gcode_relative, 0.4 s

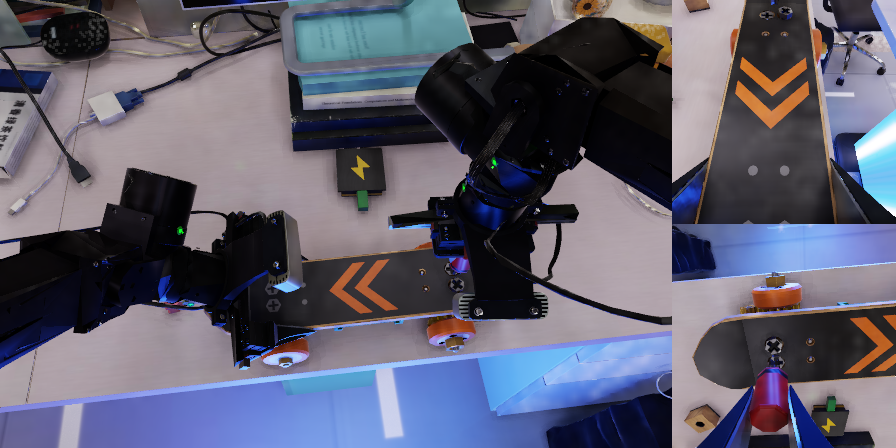R 299 -140 127, 1 1 -100, 7 100 1, 22. L 294 34 69, 0 -81 -58, -100 -1 1, 80. Camera 77 17 605, 49 -5 -87, -11 -99 0

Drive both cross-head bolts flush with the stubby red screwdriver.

T1 G91 G1 X-9.3 Y-0.5 Z-1.8 A-0.7 B1.0 C0.8 S0.0
T2 G91 G1 X0.0 Y0.0 Z0.0 A0.0 B0.0 C0.0 S38.8
